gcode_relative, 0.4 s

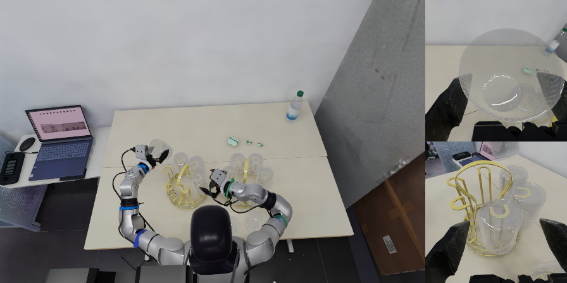R 296 19 196, 53 75 -40, 83 -56 4, 81. L 432 215 240, 84 -48 -24, -42 -87 26, 76. Camera -129 -6 1128, 55 -1 -83, -6 -100 -3

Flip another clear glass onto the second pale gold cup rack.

T1 G91 G1 X-5.5 Y-24.3 Z24.2 A4.8 B-2.2 C1.9 S81.8
T2 G91 G1 X-10.5 Y-41.1 Z24.2 A-8.5 B-3.9 C-4.2 S57.5
